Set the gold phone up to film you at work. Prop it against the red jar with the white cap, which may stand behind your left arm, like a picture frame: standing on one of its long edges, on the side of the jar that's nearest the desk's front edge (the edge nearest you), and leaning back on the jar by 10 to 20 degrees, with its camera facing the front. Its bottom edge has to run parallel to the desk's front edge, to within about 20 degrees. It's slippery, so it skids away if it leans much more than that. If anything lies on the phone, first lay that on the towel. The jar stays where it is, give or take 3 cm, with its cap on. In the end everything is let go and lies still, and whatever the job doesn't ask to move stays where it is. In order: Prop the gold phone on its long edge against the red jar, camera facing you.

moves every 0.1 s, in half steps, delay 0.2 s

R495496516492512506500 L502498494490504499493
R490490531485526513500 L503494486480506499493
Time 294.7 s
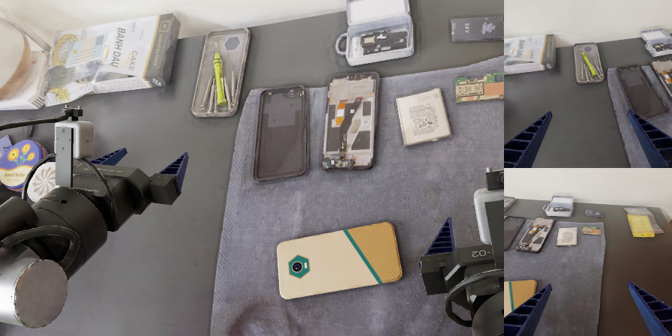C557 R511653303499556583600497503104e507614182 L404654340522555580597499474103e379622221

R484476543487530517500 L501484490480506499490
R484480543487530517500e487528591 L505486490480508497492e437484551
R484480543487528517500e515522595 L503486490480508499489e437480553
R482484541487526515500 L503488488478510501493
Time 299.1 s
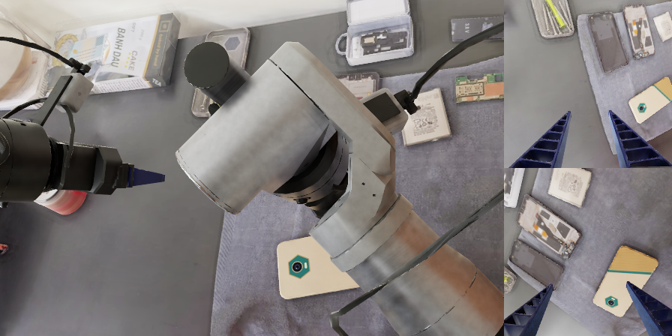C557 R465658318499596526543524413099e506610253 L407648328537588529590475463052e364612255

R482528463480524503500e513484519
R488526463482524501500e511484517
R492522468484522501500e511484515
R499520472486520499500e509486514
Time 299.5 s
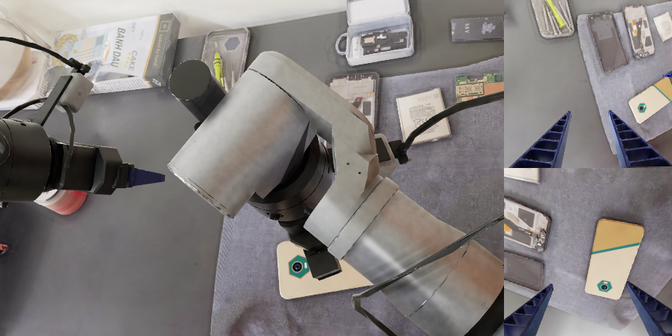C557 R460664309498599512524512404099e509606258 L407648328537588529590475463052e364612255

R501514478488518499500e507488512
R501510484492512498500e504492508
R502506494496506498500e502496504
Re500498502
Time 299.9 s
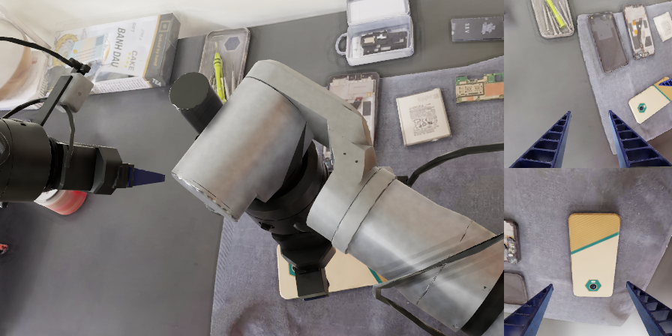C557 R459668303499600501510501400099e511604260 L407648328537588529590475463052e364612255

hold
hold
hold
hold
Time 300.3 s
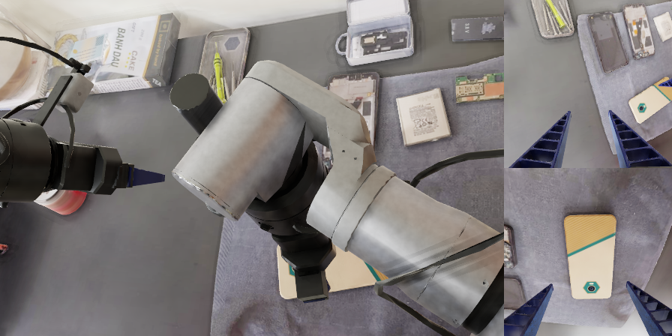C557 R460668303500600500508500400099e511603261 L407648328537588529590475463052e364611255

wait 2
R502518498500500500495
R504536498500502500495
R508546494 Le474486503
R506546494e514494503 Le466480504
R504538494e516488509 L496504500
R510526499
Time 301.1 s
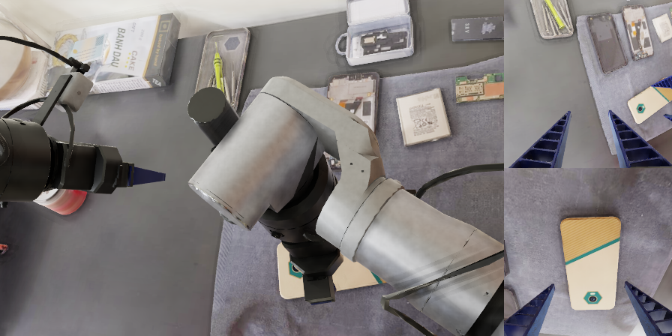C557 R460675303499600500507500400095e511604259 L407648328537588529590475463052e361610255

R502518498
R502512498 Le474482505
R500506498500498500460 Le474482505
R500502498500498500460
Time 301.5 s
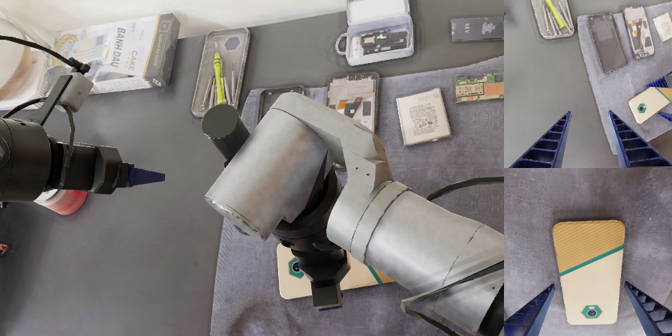C557 R461680302500600500507500400095e513603260 L407648328537588529589475463052e359609256

R500502498500500500460
R500502498500500500460
R500502498500500500460
R500502498500500500460
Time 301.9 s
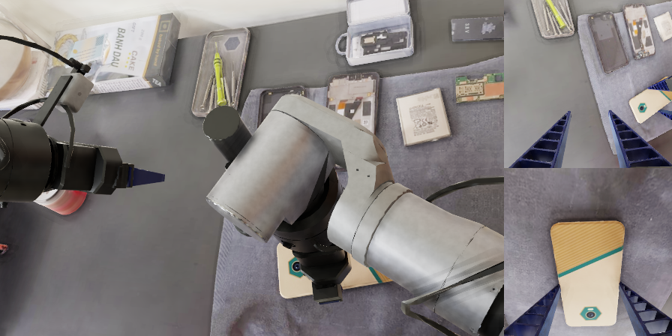C557 R461681302500600500508500400078e513603260 L407648328537588529589475463052e356607256

R496476496504494504490 L511498489490504501500
R492448492508488508490 L523496477482506501500
R484450491515482513490e548490494 L527490479480508501500
R477468487521476517490e551496481 L527492477480508501500e492464542
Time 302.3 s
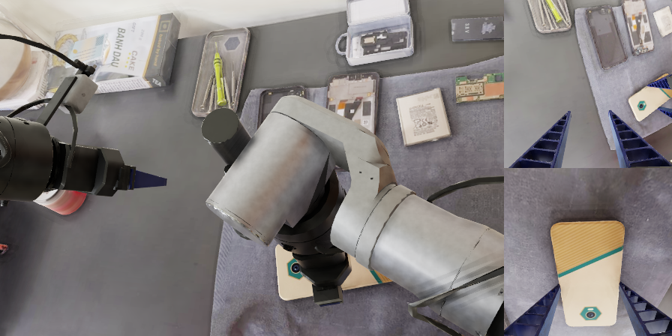C557 R461678301499600502510502401078e515603259 L408649326537590524589473463052e357606258

R479480479523472515490 L525492479480508501494e486460543
R475480479521472517490 L519496479480508503494
R475478481521472517490 L525494477480508503494
R479478483523472517490 L527492477480508501500e508470538
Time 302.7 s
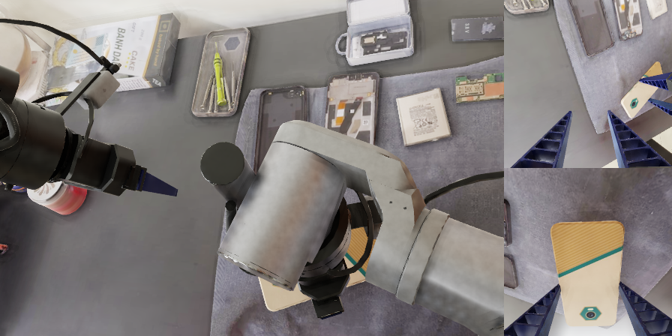C557 R457671299486598515526518405078e525603255 L414647321537592507587468463048e357600266

R477478479521472517490 L527492477478508501500e504464538
R479480479521474517490 L519494481480508503500
R477478481521474517490 L523494479480508501495
R479480481521474517490 L525494477480508501495
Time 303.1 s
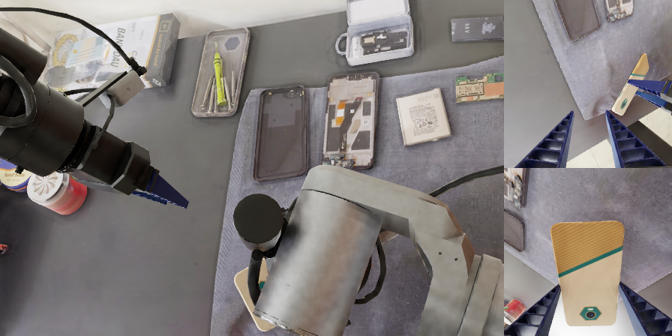C557 R452667296470592526541537417078e534603248 L419646315537593490585462463044e360595273

R477478481523472517490 L525492477480508501495e516468533
R479480479521474517490 L525492477478508501500e514462535
R477478481521474517490 L519496481480508503500
R479480481521474517490 L525494477480508501500
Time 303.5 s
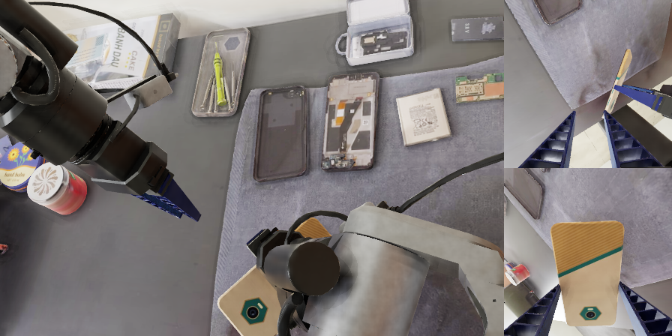C557 R448663292453582533551555434078e541601241 L425645309536590473583457465038e365592279

R479480479521474517490 L525492477480508501500
R481480479521474517490 L525492477478508501500e531472526
R481480483519476515490 L523492479480508501500e527468527
R487486489515480511490 L511498487486506505500
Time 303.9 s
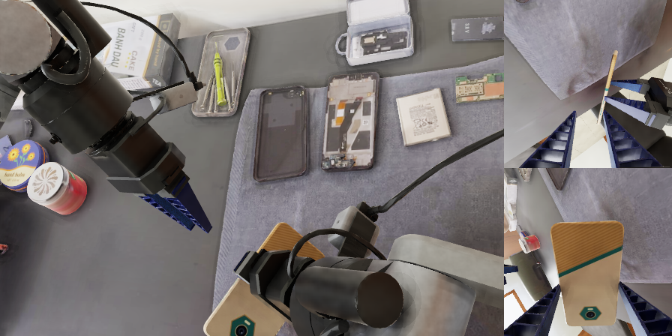C557 R443659288437570534554571454078e547598237 L430643304533584457581451467038e372588284

R488488493513484509490 L513496487488504503500
R494494496508492504490 L510496493494502500500
R496494496506494504490 L508496494494502500500e505478512
R494490494508490506490 L508496492492504500500e509474514
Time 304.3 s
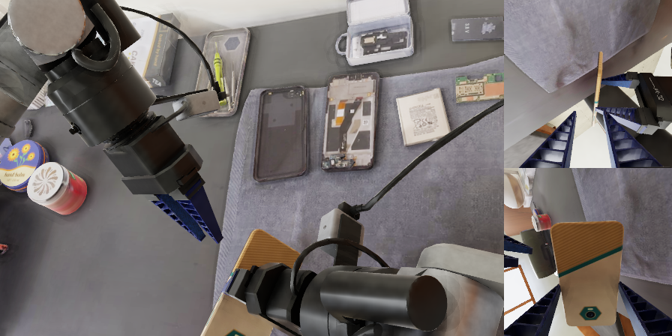C557 R440656285427561531553579469078e550594238 L433643301530580448581449470038e378584288

R492492496508490506490 L502500496494504502500
R492492496508490506490 L508498494494504500500
R494492494508490508490 L510496491494504500500
R496494498506494506490 L508496494494502500500e511478509
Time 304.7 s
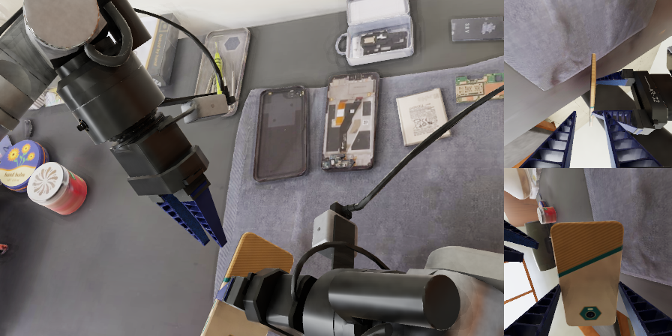C557 R439655284423556529551583477078e551592240 L435642299529577443580448471038e380581290

L504498498e503480510
R498496500 L494502504
R498496502
R498496502
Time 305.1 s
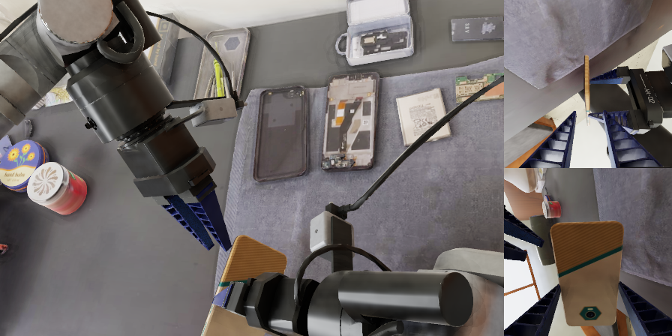C557 R438654283420553528550585481078e552589242 L436642298529574440580447472038e382579291

R498496502
R498496502
R498496502
R498496502
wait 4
L505516488500500500488
L511532475500500500488
L510542467498500500493
L512542467
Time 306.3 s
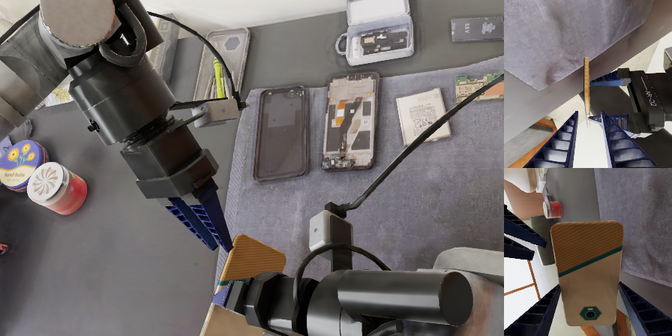C557 R438654283420553528550585481078e552589242 L437644297528575440580447471030e382580290

L509530474e492502496
L505518482e492494502
L498510494502502502474
L502502498500500500474
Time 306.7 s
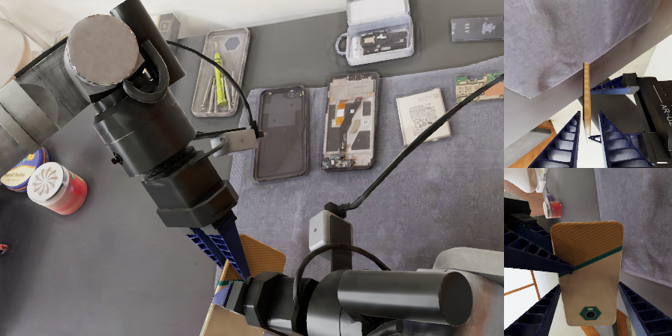C557 R438654283420553528550585481078e552589242 L439651291529574440580447472026e380583289

L500500500500500500488
L502500500500500498493
L502500500500500498493
L500500500500500500493
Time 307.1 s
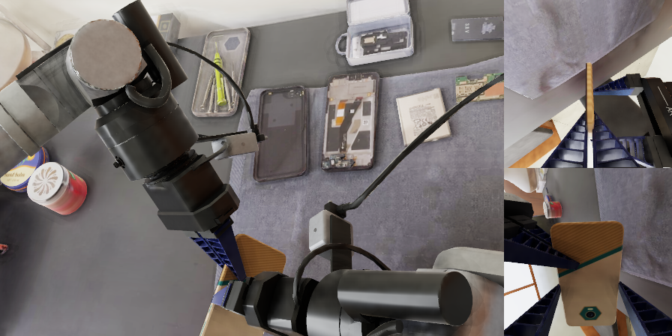C557 R438654283420553528550585481078e552589242 L439651291528575440580447471007e380583289

R500500500500500500527
R500500500500500500527
R500500500500500500522
hold
hold
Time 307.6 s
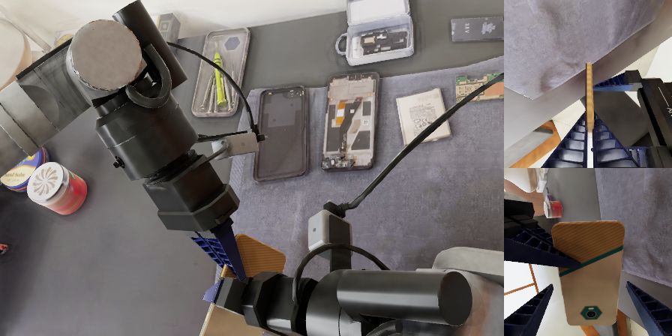C557 R438653283420553528550585482101e552589242 L439652291528575440580447471008e380583289

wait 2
R516492499495500486500
R530482498491500472500
R530472506493500472500 L472500509502512502493
R527472513493498474500 L443502521504526502493
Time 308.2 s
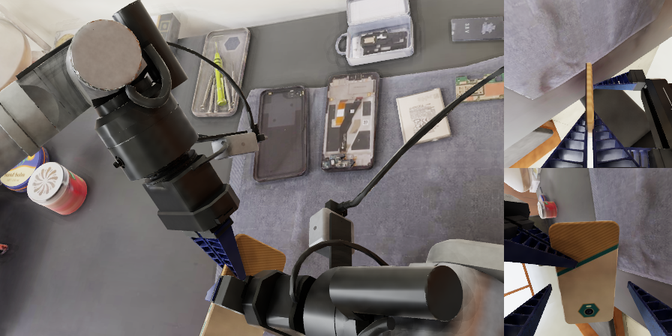C557 R440653283424560527556580479103e552588243 L439651291528575440580447471008e380582289

R521480511495498480500 L449504523504520504493
R519482513495500482500 L451504521504520506493e511474511
R523486511493500480500 L439504523506528504493e513470513
R517484513497500486500 L445504523506522506493
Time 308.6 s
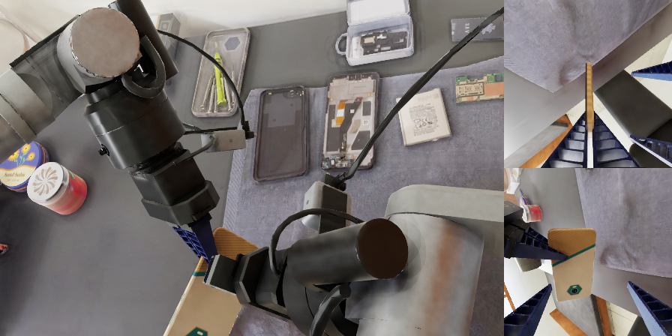C557 R445648285436573523569568475103e552583248 L430652294518577439575449458007e382580290

R514486507495500488500 L445504521506520506493
R518488507493500484500 L439504525506528504493
R513488511497500486500 L447502521504522506493
R511490509497500488500 L449502521504520506493
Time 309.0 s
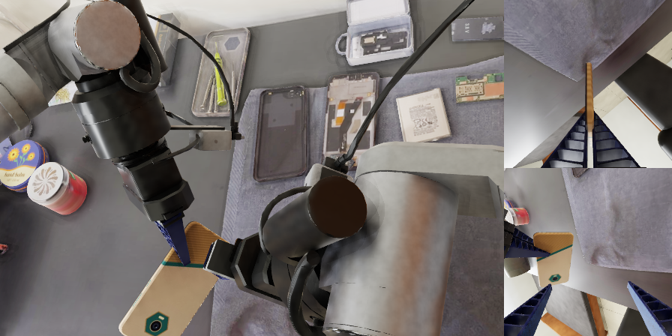C557 R449646286445581519576559472103e551578254 L418653299505580440566453442007e384576292

R514490507495500488500 L439504523506528504493
R513490509497500490500 L449502521506522504493e494476506
R506496506 L447502519506522504493e494474506
L433502525506528508493
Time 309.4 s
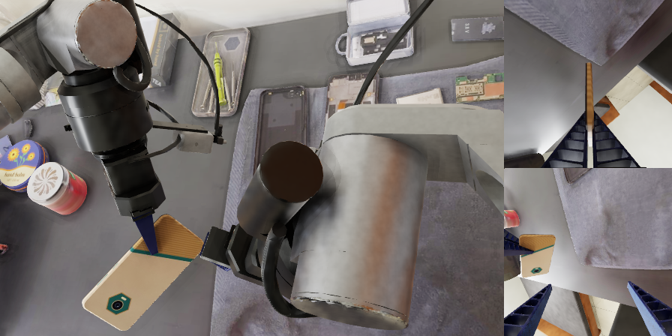C557 R452643288452586517581551471103e548575258 L407653303493582444556457430007e384574293

L445502521504522506493
L449502521504522504493
L437504525506528504493
L449502519506522504493
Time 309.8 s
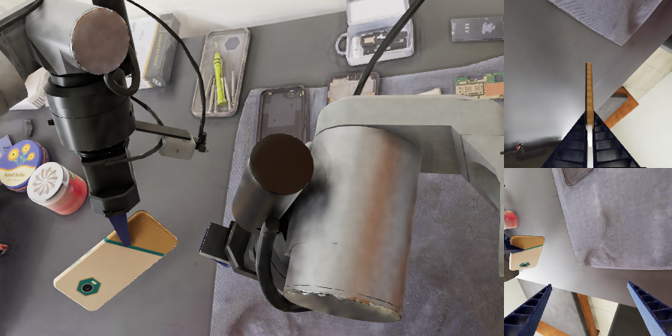C557 R452643288453587517582550471103e548574259 L395654308481584449544461419007e382570294

L449502519506522504493
L439502525506530504493e480476501
L449502521504524506493e486476501
L447500521504524506493
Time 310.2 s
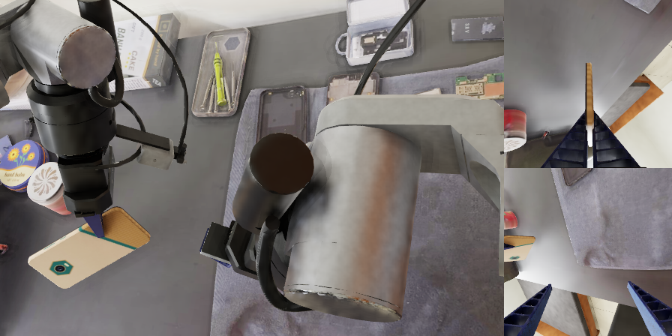C557 R452643288453587517582550471103e548574259 L383655312471586458529466411008e377568293

L437502525506528504493
L445500519506522504493
L451502519504522504493
L441504525506528504493
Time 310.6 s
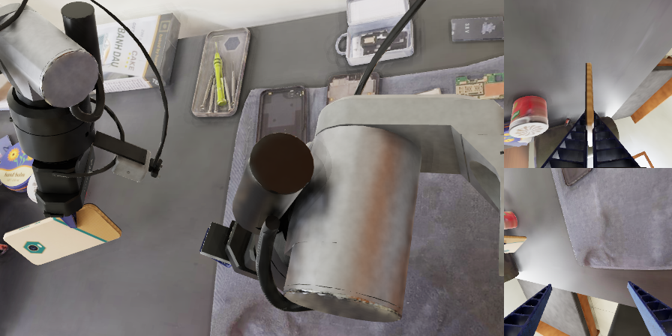C557 R452643288453587517582550471103e548574259 L372655317461586468513470405008e372564293

L457502516504518504493
L464502510502516504493
L457504518504522504493
L464502510502514504493
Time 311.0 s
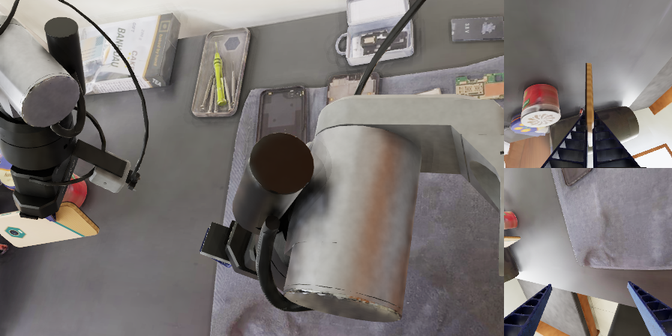C557 R452643288453587517582550471103e548574259 L362656321455586477499474403007e367562291

L476510507500510502493
L475518513502512502493
L474514509502508502493
L486514507
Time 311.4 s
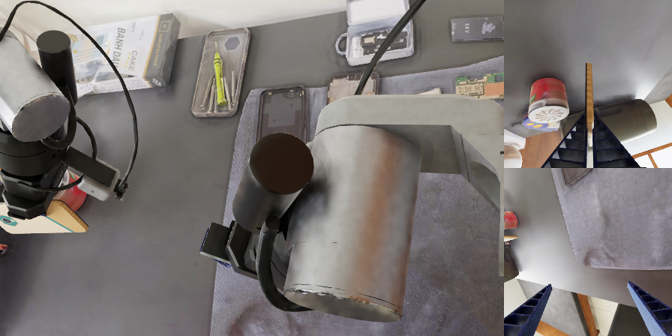C557 R452643288453587517582550471103e548574259 L356657325452586484488476404007e364561290

L494518508
L494518506500502502493
L492512504
L494512504
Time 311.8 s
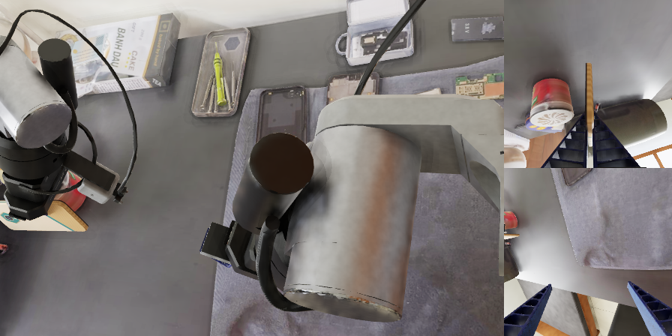C557 R452643288453587517582550471103e548574259 L354660326451586486486476404007e364563290

L496512504
L496512504
L496512504
L496508502
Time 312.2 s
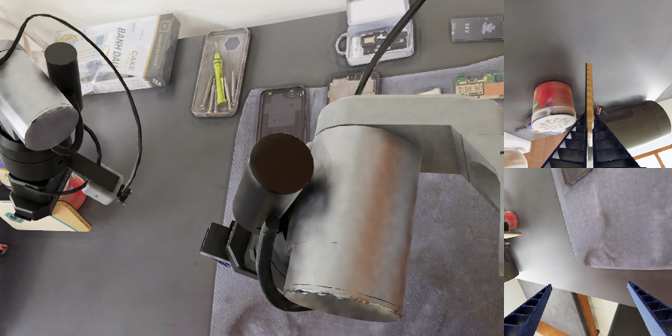C557 R452643288453587517582550471103e548574259 L354663327451586486485476404007e365565291

L496504500
L496502502
L496502500
hold
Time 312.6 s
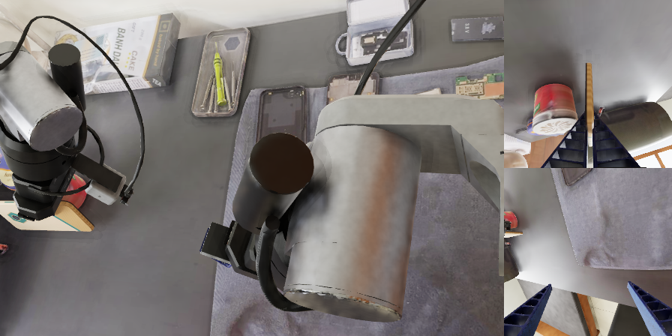C557 R452643288453587517582550471103e548574259 L354664327451586486485476404007e366566291

hold
L496508504
L496514506
L496516506
L496514506
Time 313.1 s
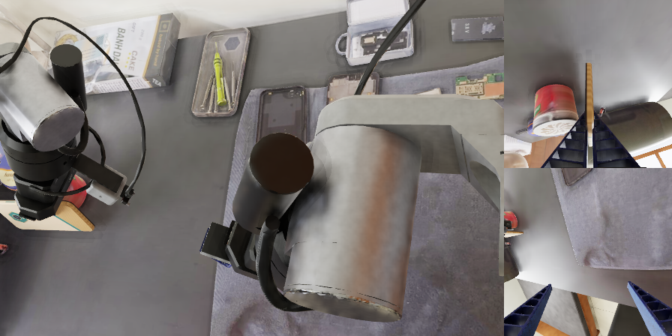C557 R452643288453587517582550471103e548574259 L354665328451586486485476404007e367567291

L496512506
L496508504
L496508504
L498510504
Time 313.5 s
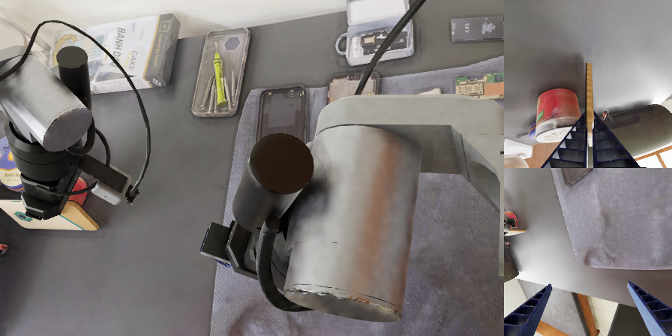C557 R452643288453587517582550471103e548574259 L353668329451586486485476404007e369570291

L498506502
hold
hold
hold
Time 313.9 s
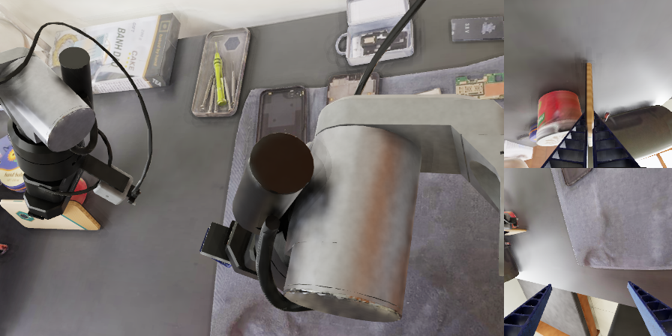C557 R452643288453587517582550471103e548574259 L353669330451586486485476404007e370571291

L500500500500500500514
L500500500500500500512
L500500500500500500508
hold
hold
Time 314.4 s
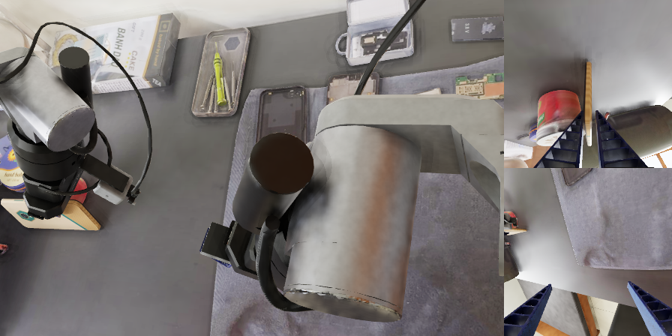C557 R452643288453587517582550471103e548574259 L353669330450586486485476404018e370571291

hold
L516474503
L532446508
L549424517
L553414517
L535448512
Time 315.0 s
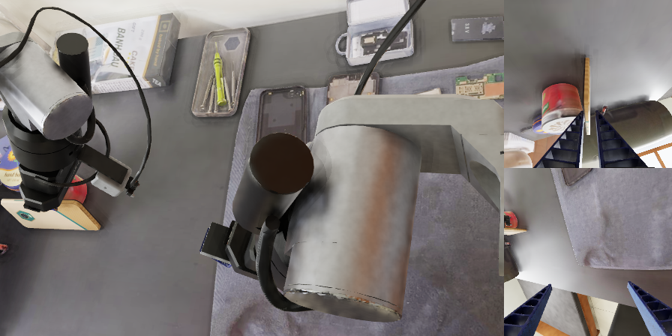C557 R452643288453587517582550471103e548574259 L357662331450585486486476404018e370567292

L512486505
hold
hold
hold
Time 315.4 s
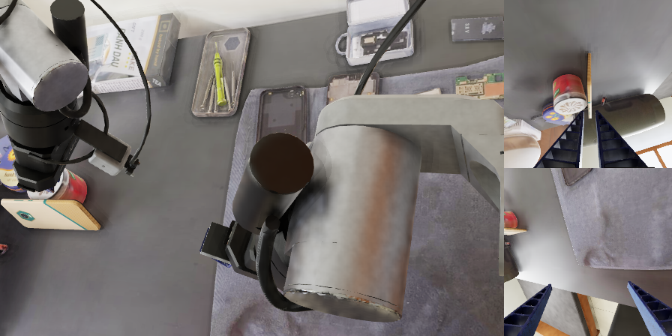C557 R452643288453587517582550471103e548574259 L362653333451586487485477404018e372562293

hold
hold
hold
hold
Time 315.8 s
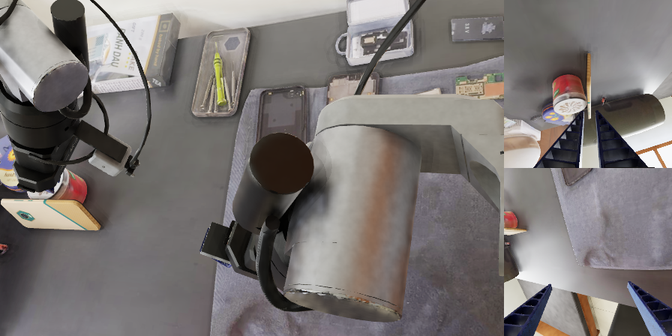C557 R452643288453587517582550471103e548574259 L362653332450586486485476404018e371562293

hold
hold
hold
hold
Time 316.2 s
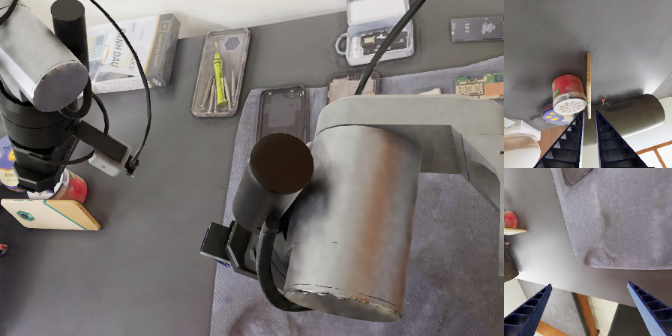C557 R452643288453587517582550471103e548574259 L362653332450586486485476404018e371562293

hold
